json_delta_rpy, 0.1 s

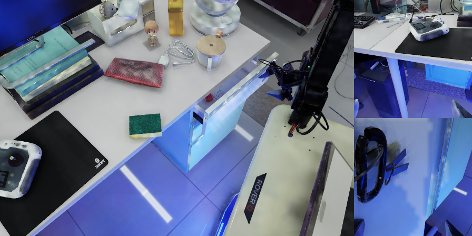R 133 -481 -93, 67 -4 -74, -71 24 -66, 70. L 235 301 121, 98 5 -19, 4 -100 -8, 87. Camera 141 270 724, 24 -47 -85, -89 -46 0

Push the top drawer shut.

{"right": {"position": {"x": 11.5, "y": -3.8, "z": -0.8}, "rotation": {"roll": -0.2, "pitch": -1.0, "yaw": 0.1}, "grip": 0.81}}
